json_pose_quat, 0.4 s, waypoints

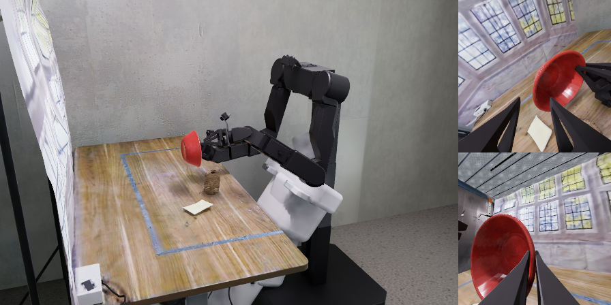R 540 -61 209, 77 31 55, 40 -91 -5, 9. L 502 86 262, 91 -37 -20, -42 -78 -46, 48. Camera 996 1682 824, -33 -88 -34, -94 35 0
{"right": {"position": [0.540, -0.061, 0.209], "rotation": [0.194, -0.468, -0.077, -0.859], "gripper": 0.009}, "left": {"position": [0.502, 0.086, 0.262], "rotation": [0.032, -0.703, 0.328, -0.630], "gripper": 0.048}}

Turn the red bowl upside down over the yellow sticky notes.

{"right": {"position": [0.540, -0.061, 0.208], "rotation": [0.194, -0.467, -0.077, -0.859], "gripper": 0.000}, "left": {"position": [0.530, 0.081, 0.252], "rotation": [0.026, -0.710, 0.329, -0.622], "gripper": 0.047}}
